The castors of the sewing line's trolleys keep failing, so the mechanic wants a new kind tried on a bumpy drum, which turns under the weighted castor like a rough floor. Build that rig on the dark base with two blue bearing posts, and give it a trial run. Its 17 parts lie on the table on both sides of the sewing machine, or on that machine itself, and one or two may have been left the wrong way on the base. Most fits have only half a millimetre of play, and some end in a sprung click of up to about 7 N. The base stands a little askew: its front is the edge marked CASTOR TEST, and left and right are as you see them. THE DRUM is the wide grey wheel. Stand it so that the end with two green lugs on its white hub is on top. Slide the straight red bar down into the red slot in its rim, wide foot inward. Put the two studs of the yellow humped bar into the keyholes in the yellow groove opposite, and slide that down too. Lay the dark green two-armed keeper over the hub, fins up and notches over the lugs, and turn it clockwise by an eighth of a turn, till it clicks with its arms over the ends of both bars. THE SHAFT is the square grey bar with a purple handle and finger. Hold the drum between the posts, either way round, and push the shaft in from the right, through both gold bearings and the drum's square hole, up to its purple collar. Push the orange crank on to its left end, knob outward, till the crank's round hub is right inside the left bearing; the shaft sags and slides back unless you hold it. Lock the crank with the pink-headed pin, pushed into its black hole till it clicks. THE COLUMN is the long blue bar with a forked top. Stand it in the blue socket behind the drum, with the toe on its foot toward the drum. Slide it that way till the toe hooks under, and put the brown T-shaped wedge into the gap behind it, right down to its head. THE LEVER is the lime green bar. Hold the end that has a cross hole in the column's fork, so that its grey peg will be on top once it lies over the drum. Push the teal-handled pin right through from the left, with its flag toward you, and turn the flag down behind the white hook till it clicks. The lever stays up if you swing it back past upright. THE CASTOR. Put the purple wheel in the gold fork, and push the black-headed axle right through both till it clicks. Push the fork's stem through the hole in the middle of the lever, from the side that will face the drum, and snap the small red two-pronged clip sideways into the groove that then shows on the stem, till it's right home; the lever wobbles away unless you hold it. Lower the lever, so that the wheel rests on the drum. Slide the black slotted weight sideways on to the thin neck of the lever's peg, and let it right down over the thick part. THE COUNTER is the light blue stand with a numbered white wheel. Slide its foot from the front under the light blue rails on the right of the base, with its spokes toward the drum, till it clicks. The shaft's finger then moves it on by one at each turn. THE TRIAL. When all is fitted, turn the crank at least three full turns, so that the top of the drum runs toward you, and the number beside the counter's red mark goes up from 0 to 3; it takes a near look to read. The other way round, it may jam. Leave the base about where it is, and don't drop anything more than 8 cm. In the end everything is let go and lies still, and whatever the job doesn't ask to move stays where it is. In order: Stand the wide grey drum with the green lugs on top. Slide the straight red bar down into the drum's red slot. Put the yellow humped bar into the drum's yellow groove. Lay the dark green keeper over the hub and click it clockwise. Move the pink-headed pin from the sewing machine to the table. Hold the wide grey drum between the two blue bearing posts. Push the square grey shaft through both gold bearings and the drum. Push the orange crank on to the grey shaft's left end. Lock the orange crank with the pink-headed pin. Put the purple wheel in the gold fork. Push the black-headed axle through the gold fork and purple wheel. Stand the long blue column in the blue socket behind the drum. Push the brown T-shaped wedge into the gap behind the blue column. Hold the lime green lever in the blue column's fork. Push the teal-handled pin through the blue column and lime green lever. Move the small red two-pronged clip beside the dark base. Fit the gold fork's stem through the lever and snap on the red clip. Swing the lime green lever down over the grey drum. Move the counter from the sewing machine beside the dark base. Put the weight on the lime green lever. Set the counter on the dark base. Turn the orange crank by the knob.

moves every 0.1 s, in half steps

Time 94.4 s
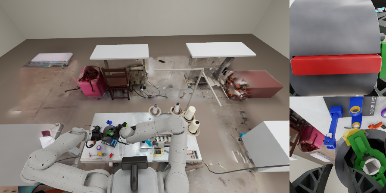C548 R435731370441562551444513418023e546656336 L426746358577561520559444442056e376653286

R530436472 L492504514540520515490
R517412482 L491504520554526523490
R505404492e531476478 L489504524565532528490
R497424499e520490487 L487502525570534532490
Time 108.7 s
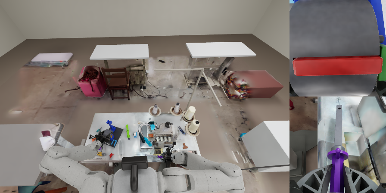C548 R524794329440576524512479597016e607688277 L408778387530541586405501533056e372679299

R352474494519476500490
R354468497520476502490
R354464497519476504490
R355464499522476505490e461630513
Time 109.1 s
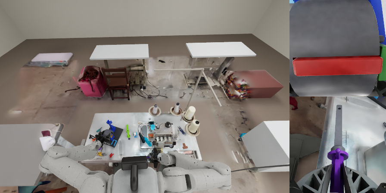C548 R499790328437574523497468595016e605705281 L408778387530541586405501533056e372679299

R355464499524476504490e445638513
R368472526533494503490
R375478557544506503490
R393490581552520503490
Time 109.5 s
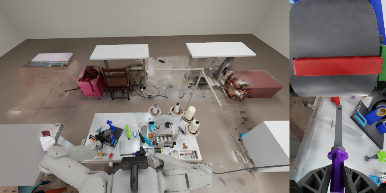C548 R470784337436564543494440580016e588734285 L408778387530541586405501533056e372679299

R407498601555528505490
R423508603554532504490e382594484
R432512602553534502490e370586473
R446514579540530503490
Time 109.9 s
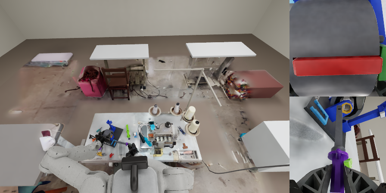C548 R455784358448537577511414549016e565752284 L408778387530541586405501533056e372679299

R456514561529522501490
R467510537516512499490
R471506521
R486500511
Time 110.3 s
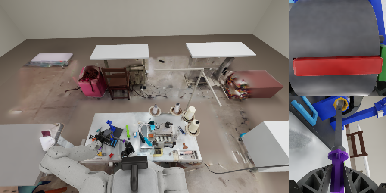C548 R448786365454529584515409540016e553757283 L408778387530541586405501533056e372679299

R494496506e492504491
Re497502488
hold
hold
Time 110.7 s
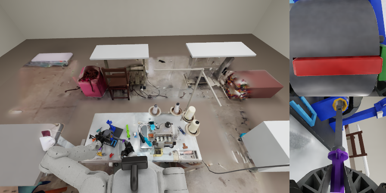C548 R447785365454529584515409539016e552757282 L408778387530541586405501533056e372679299

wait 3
R498498504
R496498505
R494496506499498498490
R491498508
R486494508e481506488
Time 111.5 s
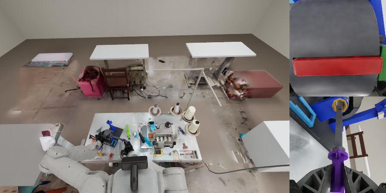C548 R446785367454530583513409540016e551757283 L408778387530541586405501533056e372679299

R482498504e473508484
R482504504
R484504505
R487500506
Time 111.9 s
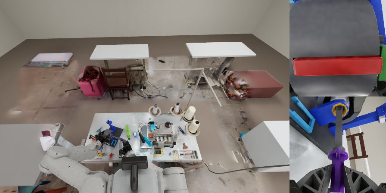C548 R443785368454530583514409540016e546758282 L408778387530541586405501533056e372679299

R490498504
R490498504e484504489
R490500504e484504486
R494502501
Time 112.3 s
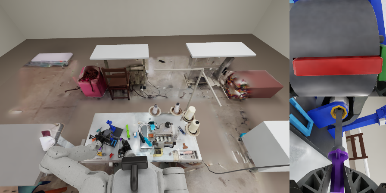C548 R441785369454530583514409540016e544759281 L408778387530541586405501533056e372679299

hold
hold
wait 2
R492502503
R483502506
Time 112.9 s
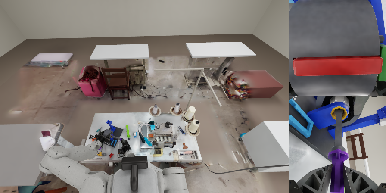C548 R440785369454530584514409540016e542759281 L408778387530541586405501533056e372679299

R472500508
R465500512
R462500512
R462500512e458500500
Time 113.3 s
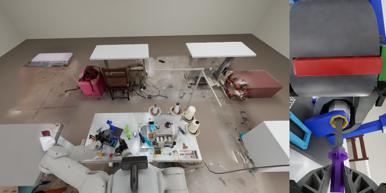C548 R433785371454530584514409540016e536759283 L408778387530541586405501533056e372679299

R464500513e457500499
R464502513
R479500508e481496514 Le500500500
R479500508
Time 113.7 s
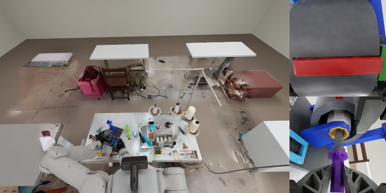C548 R427785373454530583514410540016e529758284 L408778387530541586405501532056e372679299

R484500505e490496518 Le500500500
R476500508
R484500505e489496516 Le500502500
R483500506
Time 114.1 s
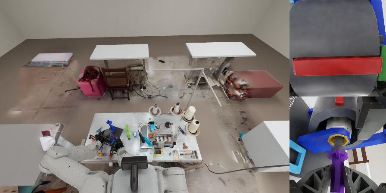C548 R424785375454530584514410540016e527758287 L408777387530541586405501532056e372679299

R489500502e492496514 Le500502500
R483500503
R484500505
R488500503e491496508 Le500500500
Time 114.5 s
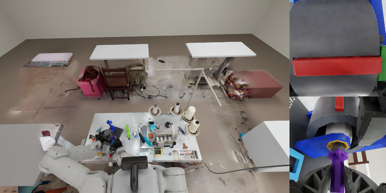C548 R421785376454530584514409540016e524757289 L408777387530541586405501533056e372679299

R492500503
R491500501
R489500502
R494500501
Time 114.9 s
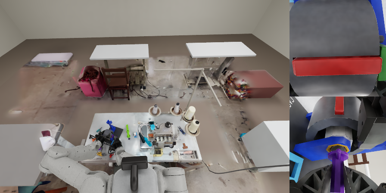C548 R420785376454530584514409540016e523756290 L408777387530541586405501533056e372679299

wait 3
R496500500
Re498498508 Le500500500
R496500500
R492500503
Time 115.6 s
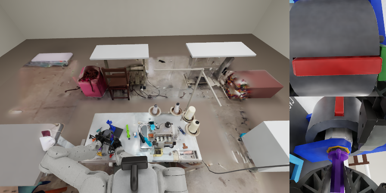C548 R419785376454530584514409540016e523756291 L408778387530541586405501533056e372679299

R494500501e495498508 Le500500500
R492500503
R493500504
R493500504
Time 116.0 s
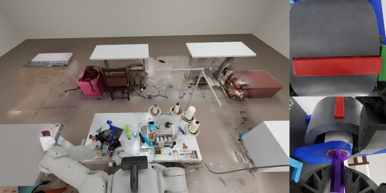C548 R418785377454530584514409540016e522756292 L408778387530541586405501533056e372679299

R494500501
R494500501
R494500501
R494500501
R494500501
R494500501
R494500501
R494500501
R494500501
R494500501
R494500501
R494500501
R496500500
R496500500 L500500500501500502514
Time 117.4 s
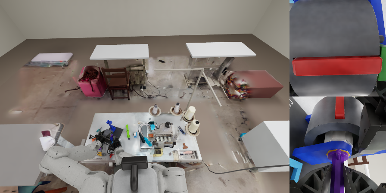C548 R418785377455530584514409540016e521756292 L409777387530541586405501533058e372679299

R496500500 L500500500501500502514
R496498500 L498500501500500500511
R496498500 L490502504
R496498500 L489502502
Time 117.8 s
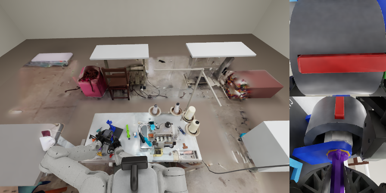C548 R418785377455530584514409540016e521756292 L409777387531541586406501534069e372679299

R496498500 L493502500
R496500500 L496502500
R496500500 L494496490
R496498500 L491490478
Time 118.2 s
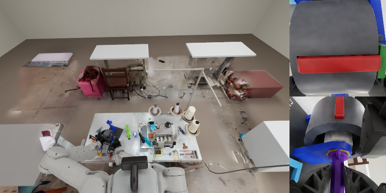C548 R418785377455530584514409540016e521756292 L408777385531541586406501533069e372678297

R496498500 L485472457
R496498500 L479456444
R496498500 L487414468500494496500e492436427
R496498500 L499378498497490492500e521390466
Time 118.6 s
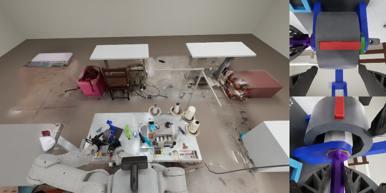C548 R418785377455530584514409540016e521756292 L405768376529544585405504530069e370669286

R496500500 L504346514495482489500
R496500500 L497344507490476488500
R496498500 L478408488479460473505
R496498500 L457470473470444464505e530442458
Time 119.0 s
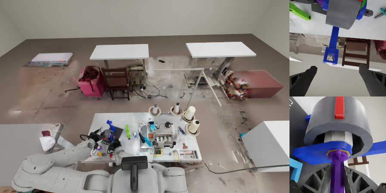C548 R418785377455530584514409540016e521756292 L402748374515553583403522503072e378647278

R496498500 L450524465465438458500e511480476
R496498500 L448546466463438460500
R496498500 L444556471465436458500
R496500500 L446556477466436457500
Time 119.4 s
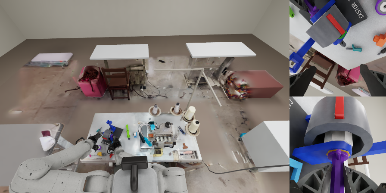C548 R418785377455530584514409540016e521756292 L391757367499571570420541457074e378647275

R496498500 L448558485467434462500e478538509
R496498500 L448560492468430464500e476546522
R496498500 L452568495467430466505
R496498500 L452572499468428468505
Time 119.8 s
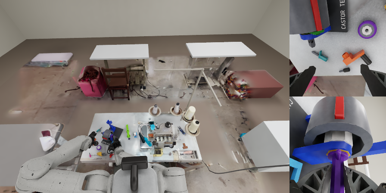C548 R418785377455530584514409540016e521756292 L380770364489588547464541416076e372657277

R496498500 L452574506468428468500
R496500500 L453580508468428468500
R496500500 L455574504471438476500e507544576
R496498500 L462572496472448482500
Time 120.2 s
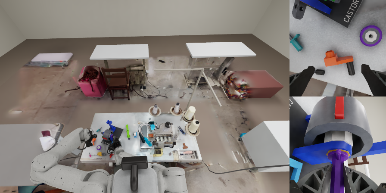C548 R418785377455530584514409540016e521756292 L371782366493597523517524404078e369672287

R496498500 L473550498482468490500
R496500500 L482532497489482493500
R496498500 L493514497493492497500
R496498500 L496506500
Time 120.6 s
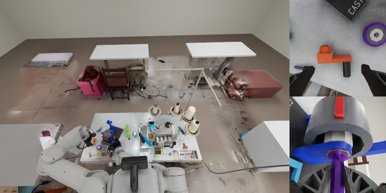C548 R418785377455530584514409540016e521756292 L367790366495599512534513407078e372674296

R496498500
R496498500
R496498500
R496500500
R496500500
R496498500
R496498500
R496498500
R496498500
R496500500
R496500500
R496498500 L499512503502498499500
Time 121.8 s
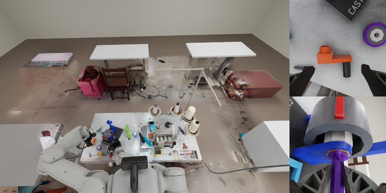C548 R418785377455530584514409540016e521756292 L367790366495599512534513407078e372674297

R496498500 L499526506502496499500
R496498500 L497540502
R496498500 L497548502498498501500
R496500500 L496544500
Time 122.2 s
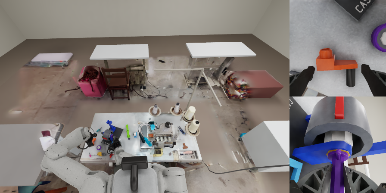C548 R418785377455530584514409540016e521756292 L367797368495599513536514408078e373677301

R496498500 L497538499
R496498500 L499522498498500501474
R496500500 L500510496498500501474
R496498500 L499502498500500500485
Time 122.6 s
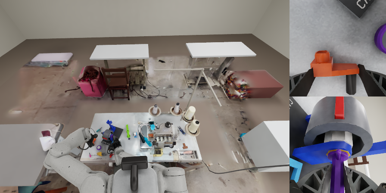C548 R418785377455530584514409540016e521756292 L366801368495599512536513408066e375679303

R496498500 L499500498500500500488
R496498500 L499500498500498500488
R496498500 L499500498500498500488
R496500500
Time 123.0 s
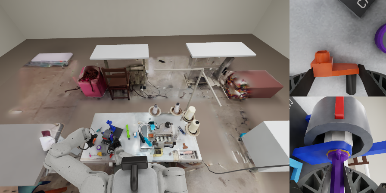C548 R418785377455530584514409540016e521756292 L366801368495599513537514408066e374679303

R496498500
R496498500
R496498500
R496500500
R496500500
R496498500
R496498500
R496498500
R496498500
R496498500
R496498500
R496498500
R496500500 L500490500
R496500500 L500478500
R496498500 L501462509507506500490
R496498500 L502452515516510499490
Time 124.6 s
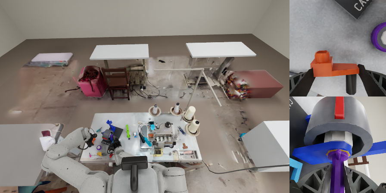C548 R418785377455530584514409540016e521756292 L367797368495599513536514408066e373678301

R496498500 L508462528535520499490
R496498500 L513478539549530500490
R496500500 L519488538558536499490
R496500500 L519488542564538500490e475552419
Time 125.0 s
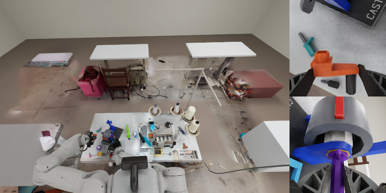C548 R418785377455530584514409540016e521756292 L370791377502586551512550414066e368680286

R496498500 L519492538566538499490e485548450
R496498500 L518496533563538498490
R496498500 L512504523555536501490
R496500500 L511508521550534504490
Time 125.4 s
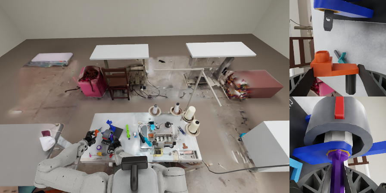C548 R418785377455530584514409540016e521756292 L373786386521553582494585447066e367687286

R496500500 L516514511535528504490
R496498500 L524520504523522502490
R496498500 L525512498511512503490
R496498500 L527512490e496510490
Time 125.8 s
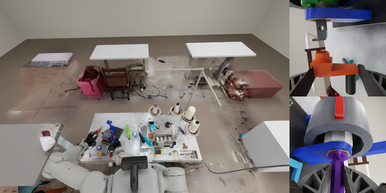C548 R418785377455530584514409540016e521756292 L377788388530541586487591462066e370692295

R496498500 L517502494e495504484
R496498500 L503498498
R496500500
R496500500
R496498500
R496498500
R496500500
R496500500
R496498500
R496498500
R496498500
R496498500
R496498500
R496500500 L501500497
R496500500
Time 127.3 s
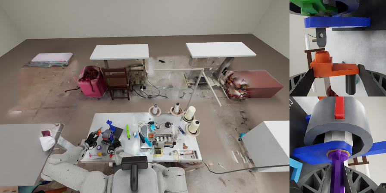C548 R418785377455530584514409540016e521756292 L379788387530541586486591462066e369692292

R496498500 L501500494
R496498500 L501500494
R496498500 L505500492
R496500500 L507500493
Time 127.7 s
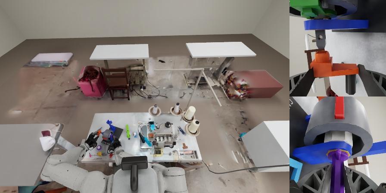C548 R418785377455530584514409540016e521756292 L379788386530541586486591462066e369692292

R496500500 L508500495
R496498500 L510500496
R496498500 L510500496
R496498500 L507500496
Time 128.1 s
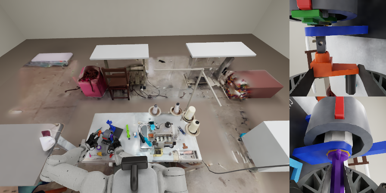C548 R418785377455530584514409540016e521756292 L381788385530541586486591462066e369692291

R496500500 L505500497
R496498500 L507500496
R496498500 L507500496
R496498500 L505500497
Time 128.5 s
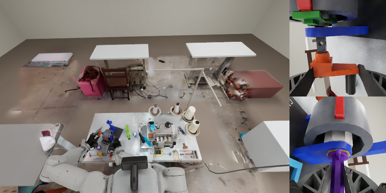C548 R418785377455530584514409540016e521756292 L381788385530541586486591462066e369692291

R496498500 L505502497
R496498500 L505502497
R496498500 L505502497
R496498500 L503502498
R496498500
R496498500
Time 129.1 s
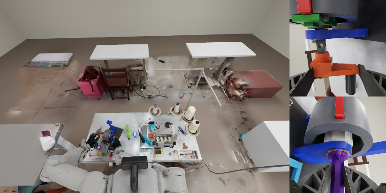C548 R418785377455530584513409540016e521756292 L382788385531541586486591462066e369692291

R496498500
R496498500
R496498500
R496498500
R496498500
R496498500 L509500499
R496498500 L518500498
R496498500 L522500498
